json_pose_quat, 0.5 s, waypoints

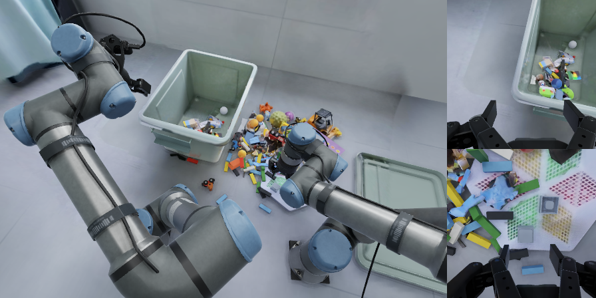R 282 -186 109, 0 0 -100, -57 -82 0, 57. L 373 366 433, 49 0 -87, -1 -100 -1, 88. Camera -185 27 980, 56 3 -83, 10 -99 3
{"right": {"position": [0.282, -0.186, 0.109], "rotation": [0.002, 0.955, -0.296, 0.000], "gripper": 0.057}, "left": {"position": [0.373, 0.366, 0.433], "rotation": [0.002, -0.967, 0.005, -0.255], "gripper": 0.088}}

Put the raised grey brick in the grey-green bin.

{"right": {"position": [0.281, -0.185, 0.036], "rotation": [0.003, 0.955, -0.296, -0.001]}}
